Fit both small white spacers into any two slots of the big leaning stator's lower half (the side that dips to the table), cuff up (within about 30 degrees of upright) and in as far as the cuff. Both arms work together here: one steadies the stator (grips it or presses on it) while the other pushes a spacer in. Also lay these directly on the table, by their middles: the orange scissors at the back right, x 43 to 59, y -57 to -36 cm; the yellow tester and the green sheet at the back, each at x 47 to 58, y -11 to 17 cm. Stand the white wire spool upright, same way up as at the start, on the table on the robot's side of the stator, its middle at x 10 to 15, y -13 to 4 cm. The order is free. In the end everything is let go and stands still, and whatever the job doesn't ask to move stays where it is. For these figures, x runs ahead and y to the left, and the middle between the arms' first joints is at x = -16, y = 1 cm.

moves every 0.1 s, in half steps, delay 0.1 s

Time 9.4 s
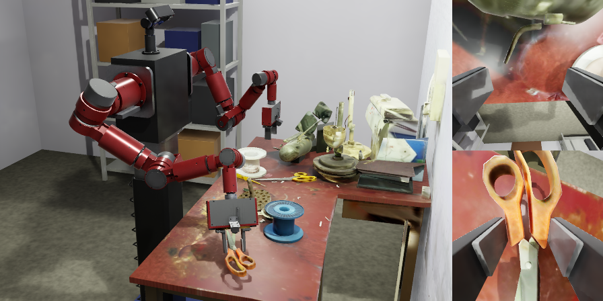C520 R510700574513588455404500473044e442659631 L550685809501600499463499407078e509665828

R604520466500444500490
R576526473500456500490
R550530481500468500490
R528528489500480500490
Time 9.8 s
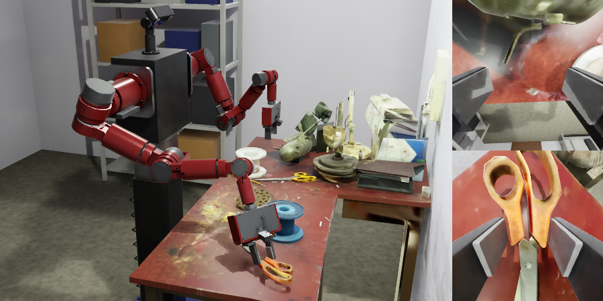C520 R528706569529588462420501440044e447652625 L550685809501600499463499407078e509665828

R511522494500490500490
R506522499500494500490
R502520498500496500490
R502512498
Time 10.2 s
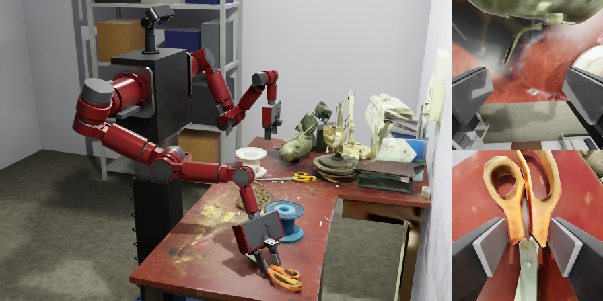C520 R531711568531588464423501436044e448650623 L550685809501600499463499407078e509665828

R500508498
R500504500
hold
hold
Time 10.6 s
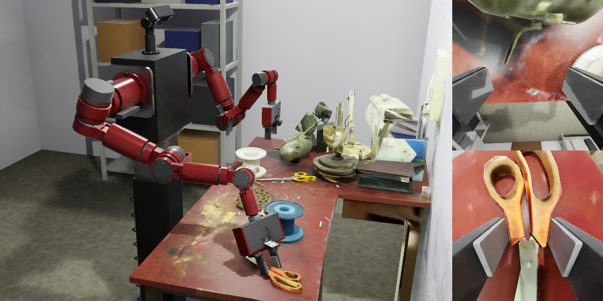C520 R531712568531588464423501436044e448650623 L550685809501600499463499407078e509664827

hold
R500500500500500500523 L496488489
R500500500500500500523 L494474477
R496488509502500502517 L487464441498502500470
R492476519 L477460412498502498470
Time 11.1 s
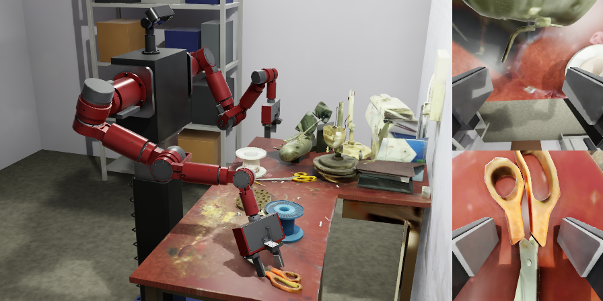C520 R530711569530589464423500436066e448651624 L548681803500600499463500407061e509663822

R489464549506504503474 L473470393491512492487
R482458574511508506474 L471484381486522489500
R483466590513510504490 L467494380481532484500
R483476603513510506500 L465500380473542479500
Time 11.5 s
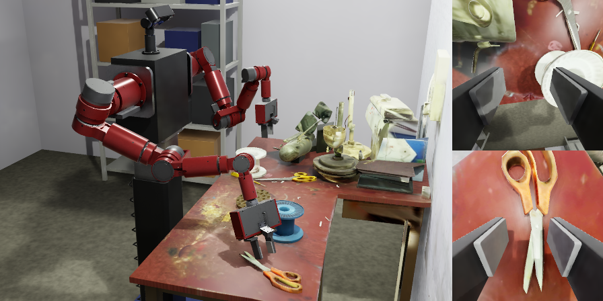C520 R525702586523593470419501442042e448653631 L541676774511598485444493417049e505663810

R482486607515510507500 L466506384471546478500
R484490609515510507500 L466508388471546478500
R482496609515510507500 L466508388472546477500
R482498609515508507500 L462510383472546477500
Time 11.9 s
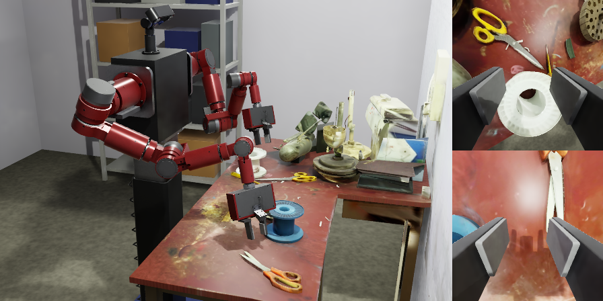C520 R520701609515597479414503450041e449654642 L535677748518589458417491445049e496669808

R482500611513508508500 L460514383469546478500
R482502611513510508500 L464516388472548477500
R482504611515510507500e497500538 L466518388474548477500
R482504609515510507500e495500536 L466518388472546477500
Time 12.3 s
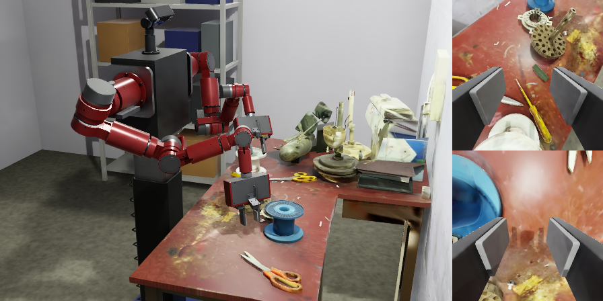C520 R516701630509599488410503457041e449654651 L528678725514574434403498477049e491673810

R481508602513510508500 L467520390472546477500
R482510607515508507500 L467524390474546477500
R482516596513506506500 L475524402479536480500
R485522583509506506500 L481522413484528485500
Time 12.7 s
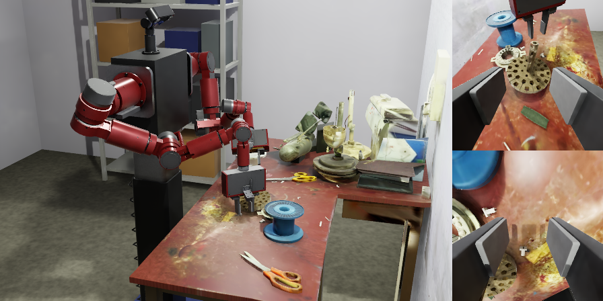C520 R512704654502600498406501465041e447654659 L521683698499555417402516511049e491673810

R490518555506504503500 L488514441491516492500
R492514531e492506497 L496510469496504497500
R496508513e496506487 L497504485
R499502496
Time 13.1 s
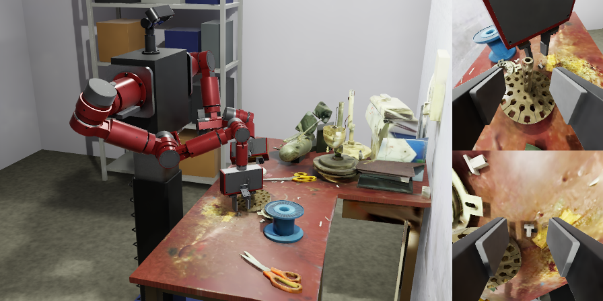C520 R511707660501600500406501466041e446654662 L519685691497553415403519515049e492671808

hold
hold
R500512500500502500484
R500524500500502500484
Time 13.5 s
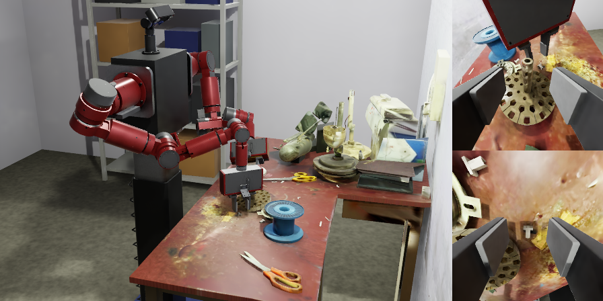C520 R511707660501600500406501466030e446655661 L519685691497553415403519515049e492671808

R498534500500502502495
R498540502500504502500
R498526500
R496512499e497506483
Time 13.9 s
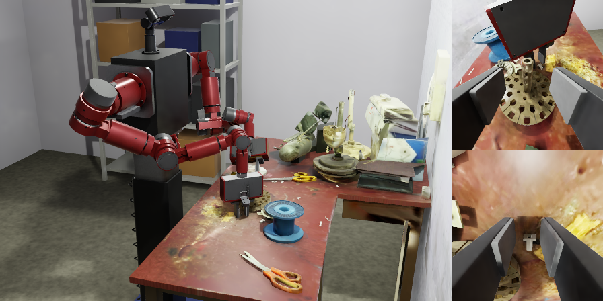C520 R511714660501600500405501468027e445656661 L519685691497553415403519515049e492671808

R498504500500500500483e499504482
R499502494498500500483
R500502498498500500495
hold
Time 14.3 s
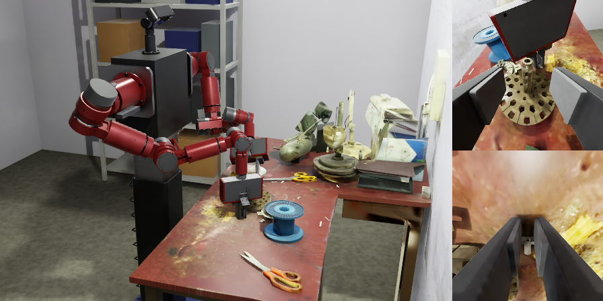C520 R511715660501600500405501468013e445656659 L519685691497553415403519515049e492671808

R500494500
R500488500
R502478500500500500506e505496485
R502470502e507494483
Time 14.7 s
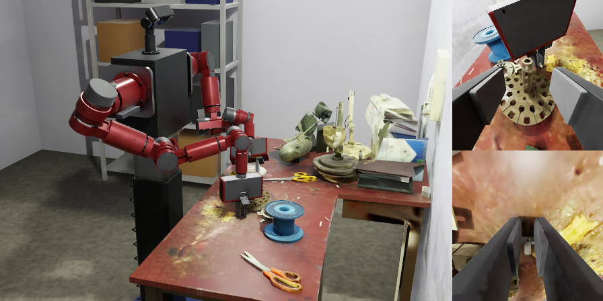C520 R510712661500600500405500468013e445656658 L519685691497553415403519515049e492671808

R501476494
R500484498
R500492500
hold
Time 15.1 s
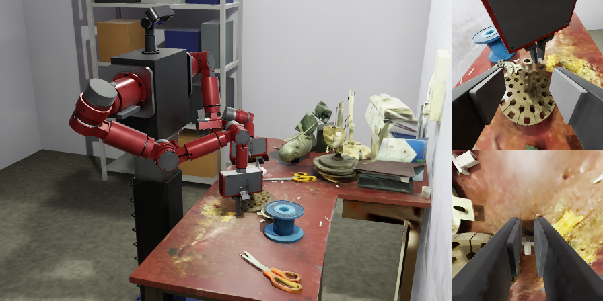C520 R510709660500600500405500468013e446656657 L519685691497553415403519515049e492671807

hold
hold
R490498500506498499500 L499506492500500500492
R477496502513494496500 L501510486500500500492
R454498506526488491500 L500514478500500500491
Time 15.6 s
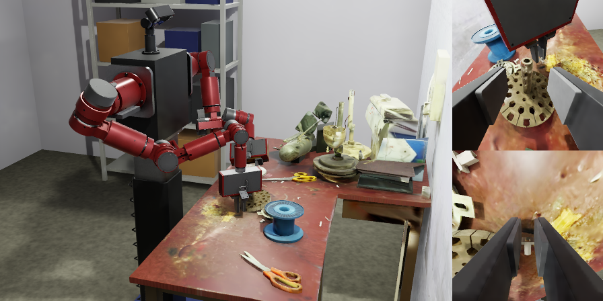C520 R508708660502600504406503466013e441659656 L519686690497553415403519515042e492671806

R435500510539484485500 L500520469500500500492
R424506513538482472500 L500518469
R420506516533482463500 L499514473
R427504529520484455500e359562517 L499510482
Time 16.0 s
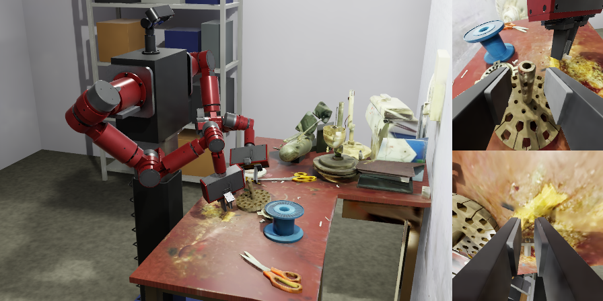C520 R493706665525591534419539456013e419673658 L519691683497553415403519515035e492669802

R440502540507486448500e342546530 L500506488
R465500548493484448500 L501502494500500500474
R493494552483486448500 L500500498500500500474
R510492545478486453500 L500500500500500500491
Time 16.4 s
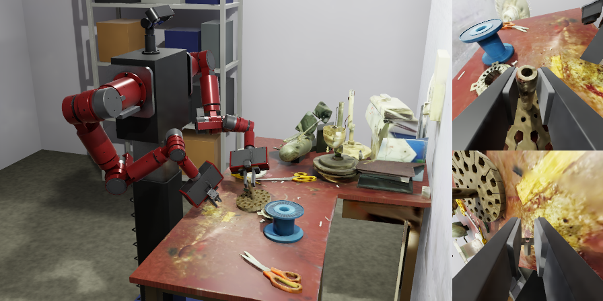C520 R490704674557575533447564444013e393679663 L519691682497553415403519515017e492668801

R522496537473484456500 L500500500500500500493
R525496529471484458500 L500500500500500500493
R526498525469484458500 L500500500500500500493
R526500523465482457500
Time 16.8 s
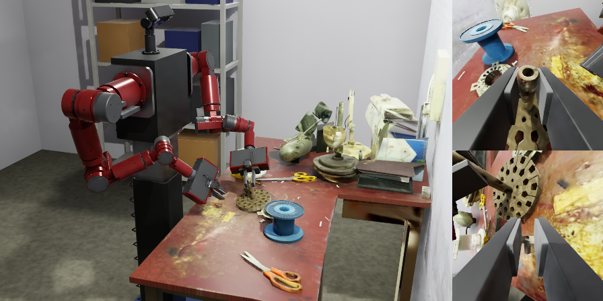C520 R497701679576559526475564427013e379678664 L519691682497553415403519515017e492668801

R527502521463482459500
R527502519461480460500
R527502519457478459500
R531502518457478459500
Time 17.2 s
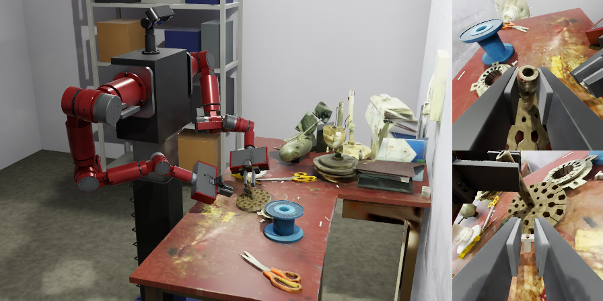C520 R504699684590538523506541409013e374678661 L519691682497553415403519515017e492668801

R531504518456476461500
R532506514459480466500
R532508512465482471500
R528508511479488484500e531506500
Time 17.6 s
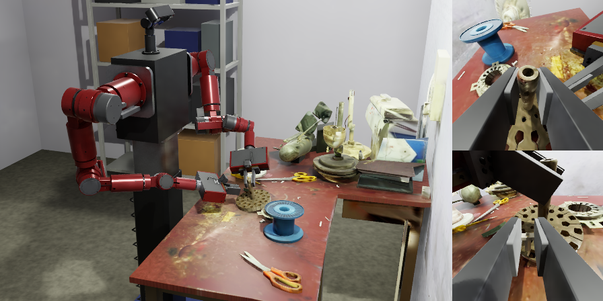C520 R512700688593520530530505405013e378679660 L519691682497553415403519515017e492668801

R525510507489496492500
R517506505497498495500
R509506504
R504502501
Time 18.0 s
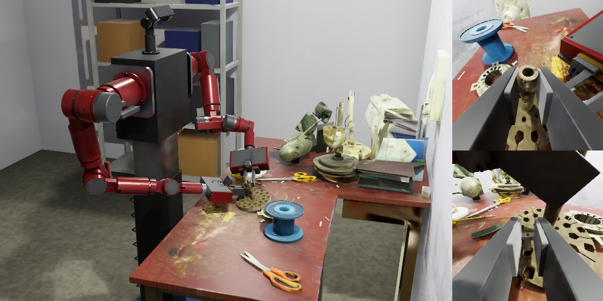C520 R515701689593519531531501405013e381679660 L519691682497553415403519515017e492668801

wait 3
R500502500
R500504500
R500510500
R502512500
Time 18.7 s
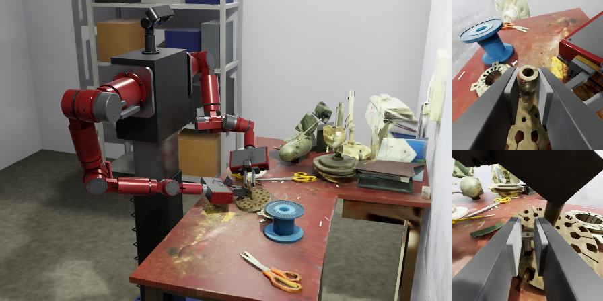C520 R515702689593519531531501405013e382679661 L519691682497553415403519515017e492668801

R502512500
R500512500
R500508500
R502504500
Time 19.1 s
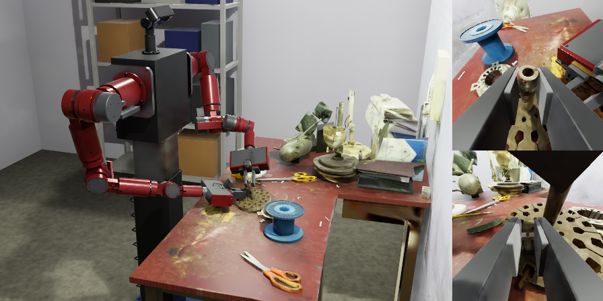C520 R515704689593519531531501405013e382679662 L519691682497553415403519515017e492668801

R502502500500502500514e502498513
R500500500500502500507e499498514
hold
hold
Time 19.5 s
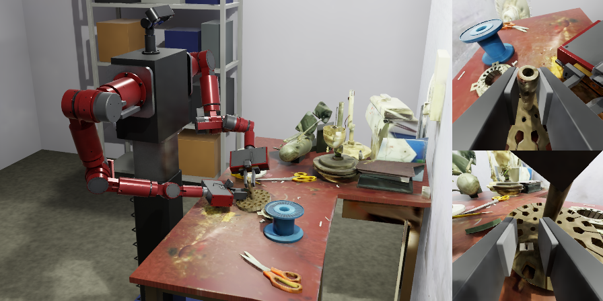C520 R515704689593519530531501405021e382679663 L519691682497553415403519515017e492668801

hold
hold
hold
hold
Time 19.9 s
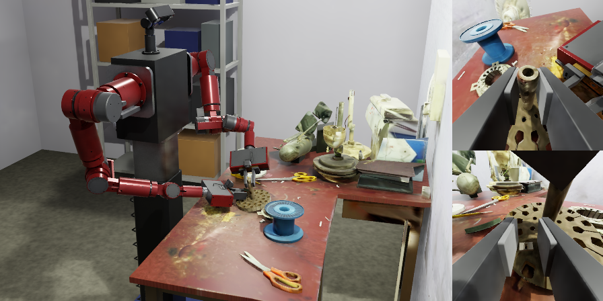C520 R515704689593519530531501405021e382679663 L519691682497553415403519515017e492668801

hold
R498498498
R496494497
R494494499
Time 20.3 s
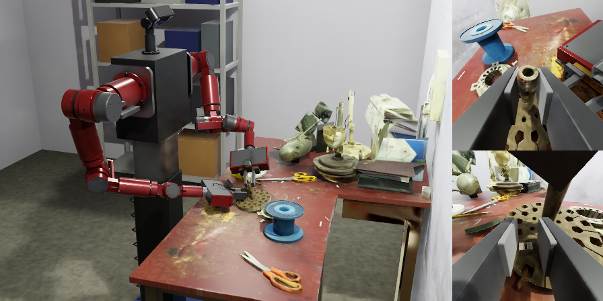C520 R515704689594519530530501405021e382679663 L519691682497553415403519515017e492668801

R494494499
R496496499500500500487
R498498500500498500487
R500500500
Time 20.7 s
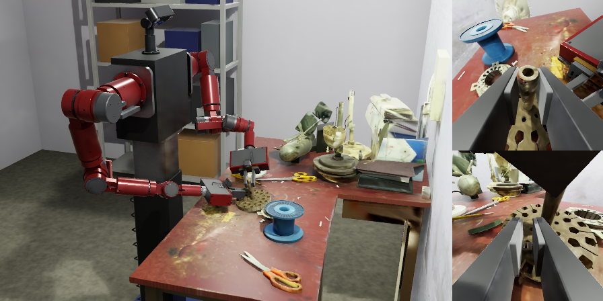C520 R514703689593519531531502405007e381679662 L519691682497553415403519515017e492668801

R500502500
R502506502
R502508500
R502506500
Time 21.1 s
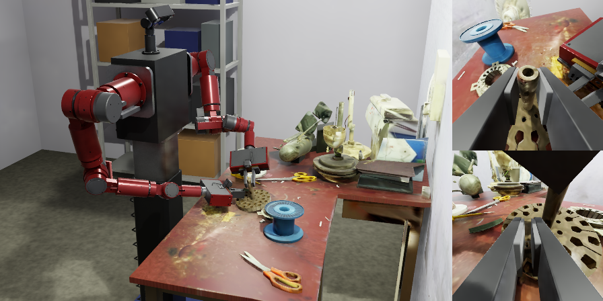C520 R514704689593519531531501405007e381679662 L519691682497553415403519515017e492668801

R502504500e501498514
Re500498512
hold
hold
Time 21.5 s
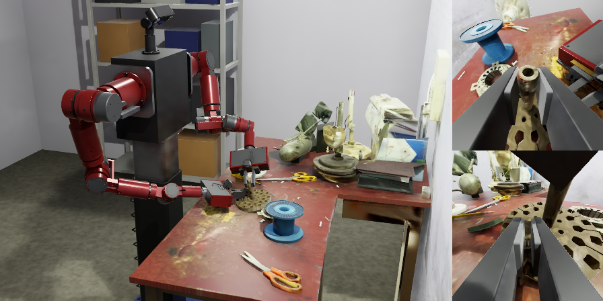C520 R515704689593519531531501405007e381679663 L519691682497553415403519515017e492668801

hold
hold
hold
hold
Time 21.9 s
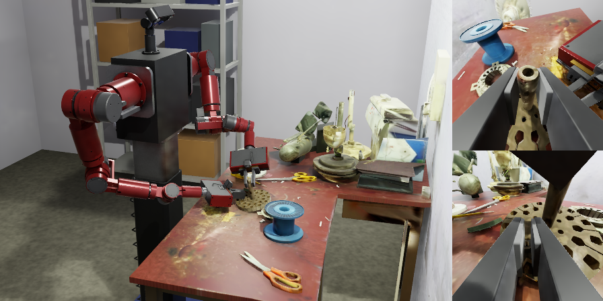C520 R515704689593519531531501405007e381679661 L519691682497553415403519515017e492668801

R496494497
R493488495500500502500
R487478481497500508500
R482472466494500513500
R487478447489498518530
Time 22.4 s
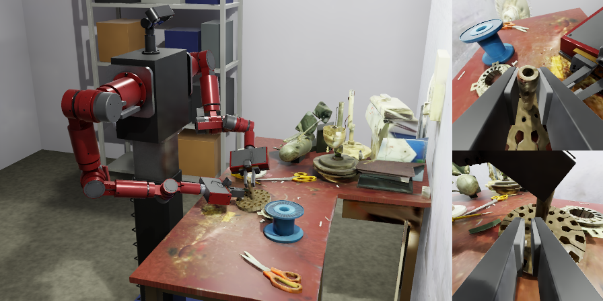C520 R512700684592525529529503404007e383679646 L519691682497553415403519515017e492668801

R497488428487496524530
R509494418485494528514
R522496413485496528500
R533498410487498528500
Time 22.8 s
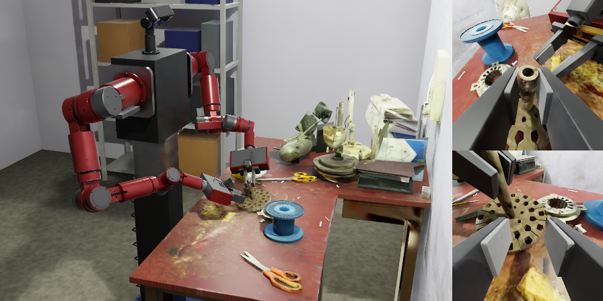C520 R513700668583548528531502405037e397672613 L519691682497553415403519515017e492668801

R539500408486500530500
R547506419487498528500
R551514430487498526500
R541512453491500517500
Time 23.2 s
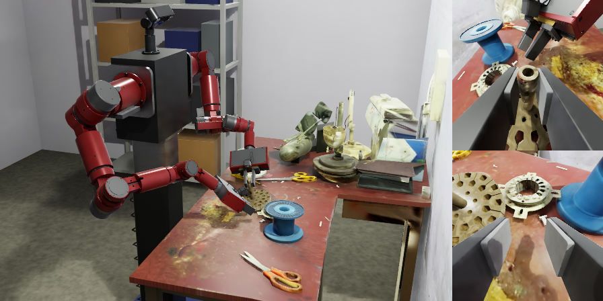C520 R522705650568569523531501405037e413659599 L519691682497553415403519515017e492668801

R530508479495500507500
R513506494
R504498501
hold
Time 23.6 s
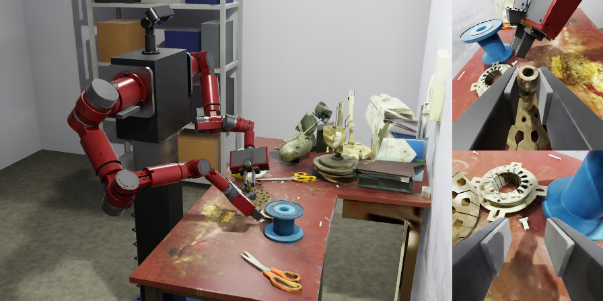C520 R525706647566572521531500405037e420655598 L519691682497553415403519515017e492668801

hold
R505508505500502500484
R511514506500504500484
R517522509502506500495
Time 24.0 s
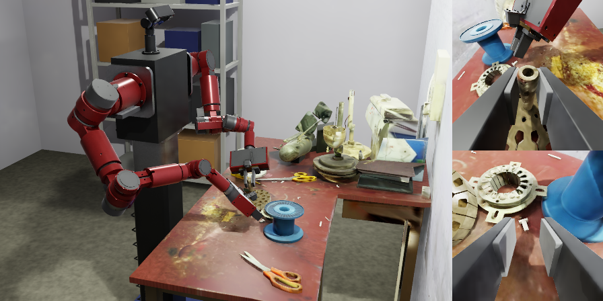C520 R527708648567572520529500404022e421656600 L519691682497553415403519515017e492668801

R522526512502506498500
R516522511
R511514508
R508506503
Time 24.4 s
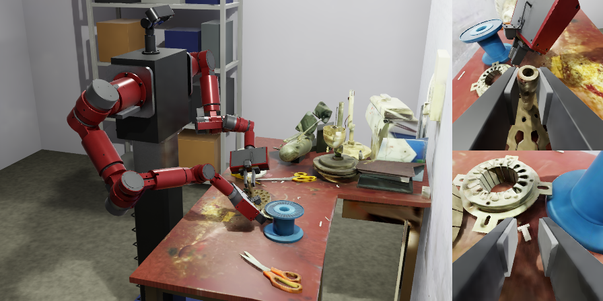C520 R530712650567571519527500404022e423658603 L519691682497553415403519515017e492668801

R504502503
R502502500500502500484
R500502500500502500484
hold
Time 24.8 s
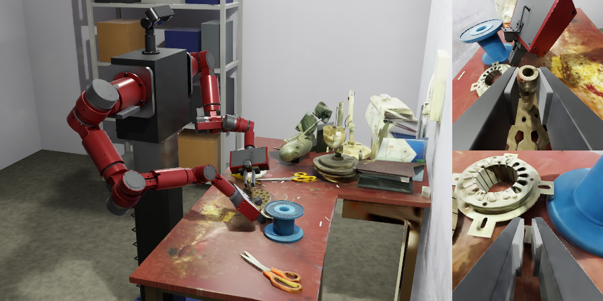C520 R531712650567571519527500404005e423658604 L519691682497553415403519515017e492668801

hold
R492496501500506500500
R484492501500512500500
R468490510500524500506
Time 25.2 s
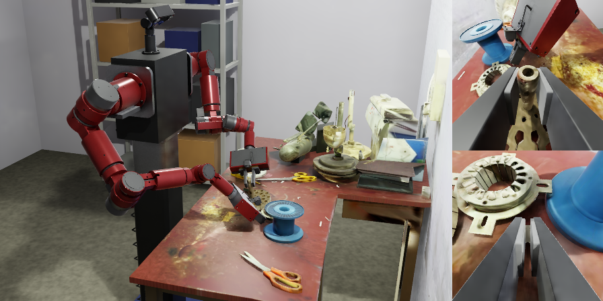C520 R529711650568572515522500402005e421660606 L519691682497553415403519515017e492668801

R452490516500534500500
R447498525502536500500
R449502525502536500500
R461508523502528500500
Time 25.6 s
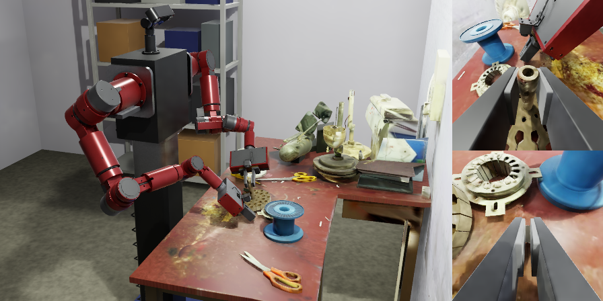C520 R518710652570572493491499400005e416668615 L519691682497553415403519515017e492668801

R472512519502520500500
R484510511502510500500
R493508507502504500500
R498504500500502500519
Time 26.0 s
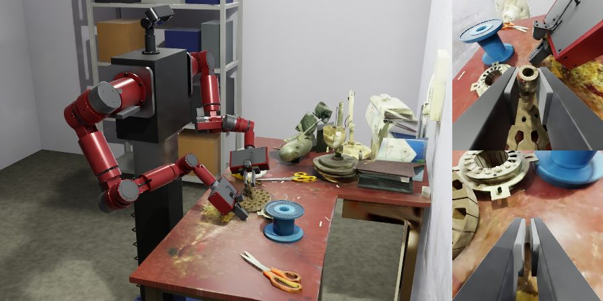C520 R515712654569572488483500401012e415671620 L519691682497553415403519515017e492668801

R500500502500500500519
R500492500500500500514
R500486500500500502508
R504482499502500513500
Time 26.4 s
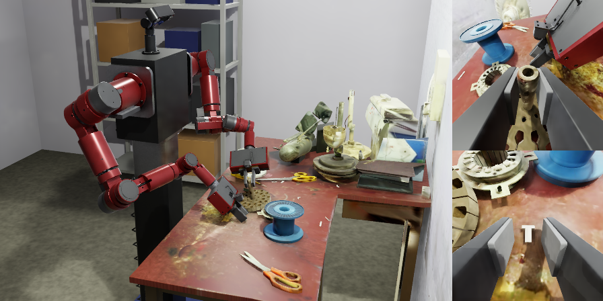C520 R514711654568573488483500401032e417670620 L519691682497553415403519515017e492668801

R506480501506500523500
R512482502508500536500
R516490501510500547500
R520488502511500549500
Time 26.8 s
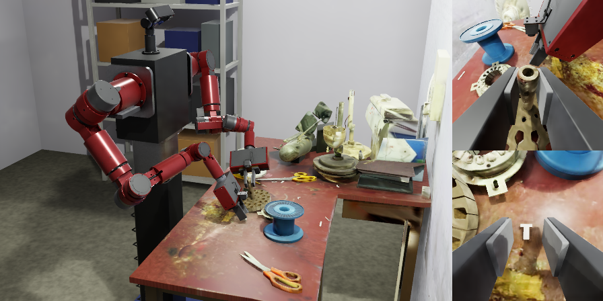C520 R515710654543590493483500401032e430663624 L519691682497553415403519515017e492668801

R520488500509500550500
R518488501508500546500
R518488503507502540500
R514492501506502525500
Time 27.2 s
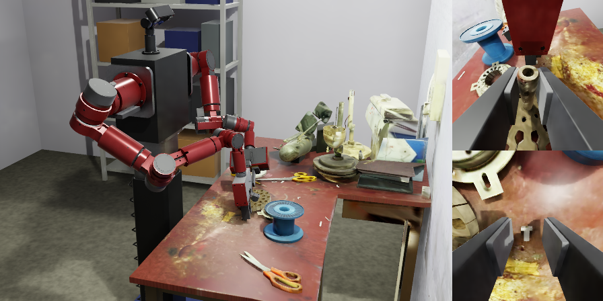C520 R517710653505600499483500402032e448649632 L519691682497553415403519515017e492668801

R510492502503500515500
R502498500501500508500
R504496503
hold
